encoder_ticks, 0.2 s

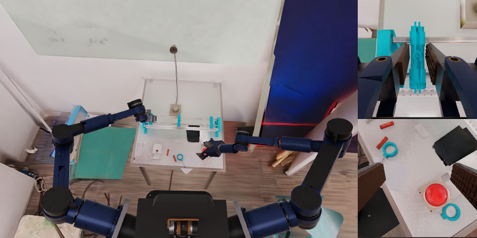R joints -15 39 -109 66 32 27, 402 -120 123, 31 48 -82, 84 -54 0, 75. L joints 8 63 -69 114 -54 114, 617 197 104, 50 -1 -87, -4 -100 0, 21. Camera -89 18 1334, 50 0 -87, 1 -100 1
1874,2497,810,2796,2417,2350,75,2135,2762,1263,3349,1430,3343,21

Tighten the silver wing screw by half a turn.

1874,2497,810,2796,2417,2350,75,2135,2762,1263,3349,1430,3343,19
